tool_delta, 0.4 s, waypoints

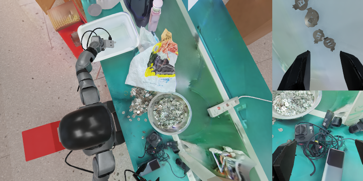R 75 662 -276, 62 59 52, 64 1 -77, 80. L -241 842 478, -4 94 34, 1 34 -94, 38. Camera 875, 0 98 18, 100 0 0

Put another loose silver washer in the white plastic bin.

R500500500500500500500 L597482399485527517493
